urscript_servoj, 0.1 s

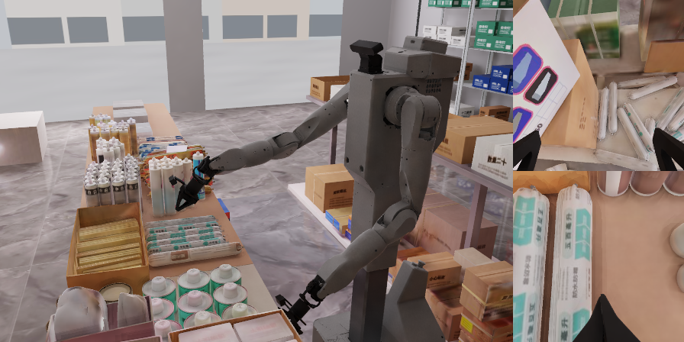R joints -52 -11 43 49 -68 -43 -38, 880 -113 77, 62 -4 -78, -8 -100 -1, 0. L joints 3 5 0 -54 -3 7 -3, 592 302 -298, 77 12 -63, 1 -99 -17, 89. Torso joints -107. Base. Camera 1142 1634 874, -31 -89 -34, -95 33 0
servoj([-0.9145, -0.1978, 0.7567, 0.8576, -1.1880, -0.7532, -0.6606]) # right
rq_move(255) # right
servoj([0.0564, 0.0929, -0.0048, -0.9487, -0.0495, 0.1235, -0.0509]) # left
rq_move(2) # left
set_torso([-0.107])
set_base([0.000, 0.000, 0.0000])

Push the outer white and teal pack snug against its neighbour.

servoj([-0.9545, -0.1752, 0.7790, 0.7298, -1.1690, -0.7390, -0.5924]) # right
set_base([0.000, 0.000, 0.0001])
